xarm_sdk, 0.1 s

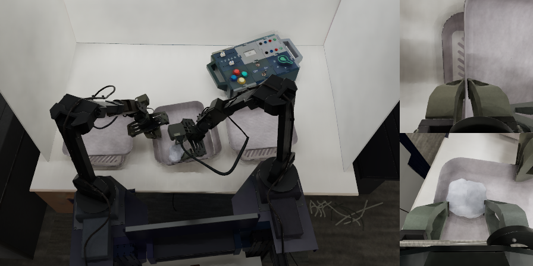R 173 17 76, -12 54 -83, 98 22 0, 51. L 253 90 71, 2 -32 -95, 7 -95 32, 2. Camera -425 15 1233, 50 -6 -86, -12 -99 0
right.set_servo_cartesian([172.9, 17.4, 75.8, 179.7, -33.9, 102.9])
right.set_gripper_position(627)
left.set_servo_cartesian([253.3, 90.5, 71.5, 161.5, 0.2, 3.9])
left.set_gripper_position(23)

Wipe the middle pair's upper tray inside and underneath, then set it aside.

right.set_servo_cartesian([192.0, 17.4, 95.1, 180.3, -33.7, 103.3])
right.set_gripper_position(372)
left.set_servo_cartesian([249.7, 92.6, 67.5, 162.0, 0.7, 3.6])
left.set_gripper_position(0)
